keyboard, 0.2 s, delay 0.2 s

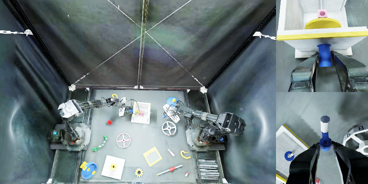R 251 1158 384, -25 96 14, 66 28 -70, 20. L -14 1169 428, 70 71 -7, -9 -1 -100, 21. Camera 1236, 3 89 46, 100 -3 0

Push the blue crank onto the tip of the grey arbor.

R> a12 f1 w1 k4 e6 j3 x12 L> x12
